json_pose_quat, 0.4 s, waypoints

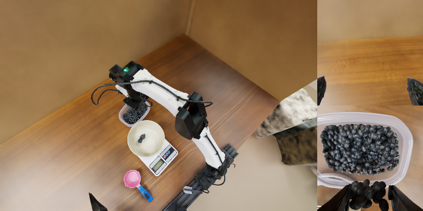R 439 -152 127, 1 -1 -100, 22 -98 1, 40. L 244 240 167, 99 -7 -11, -8 -100 -5, 96. Camera 144 -32 766, 33 -28 -90, -64 -77 0
{"right": {"position": [0.439, -0.152, 0.127], "rotation": [0.004, 0.994, 0.108, 0.002], "gripper": 0.040}, "left": {"position": [0.244, 0.240, 0.167], "rotation": [0.007, 0.745, -0.045, 0.665], "gripper": 0.096}}

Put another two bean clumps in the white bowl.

{"right": {"position": [0.406, -0.130, 0.168], "rotation": [-0.004, 0.988, 0.151, 0.027], "gripper": 0.039}}
